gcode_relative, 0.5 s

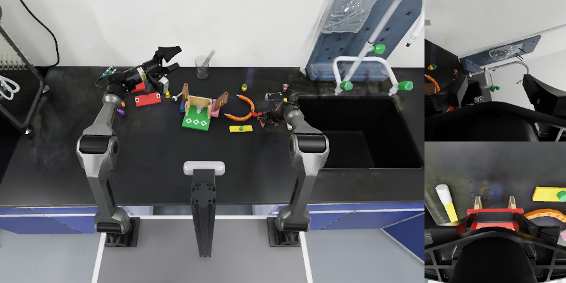R 473 -305 76, 44 4 -89, -8 100 0, 58. L 532 97 370, 56 -83 -2, -22 -18 96, 86. Camera -199 -12 1038, 50 -2 -87, -1 -100 2

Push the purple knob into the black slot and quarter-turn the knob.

T1 G91 G1 X0.8 Y-0.4 Z0.2 A0.0 B0.0 C0.0 S16.8
